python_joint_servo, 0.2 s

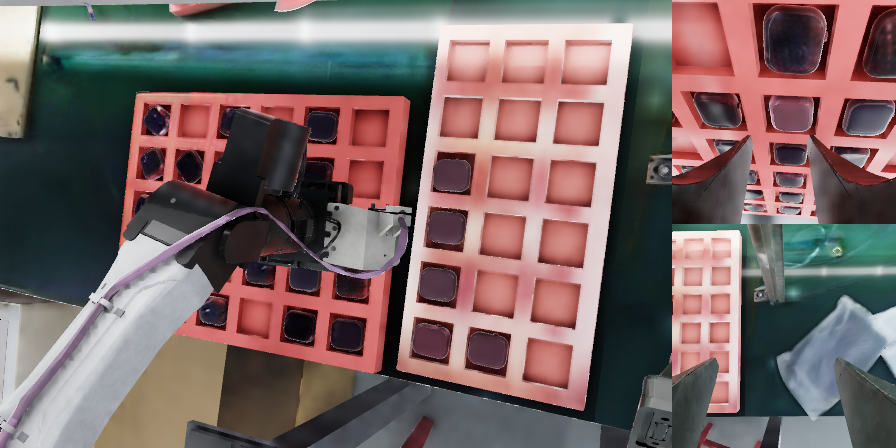R joints -17 58 74 -52 -14 -9, 269 -252 307, 82 -1 -57, -2 -100 -2, 87. L joints -13 103 69 -53 0 77, 325 167 58, 7 -1 -100, -100 -1 -7, 42. Camera 319 -169 723, 1 40 -92, 12 -91 -40
right.servo_j([-0.301, 1.009, 1.286, -0.908, -0.240, -0.150])
right.gripper.move(0.087)
left.servo_j([-0.226, 1.794, 1.213, -0.921, -0.004, 1.336])
left.gripper.move(0.042)

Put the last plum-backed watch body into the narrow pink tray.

left.gripper.move(0.036)
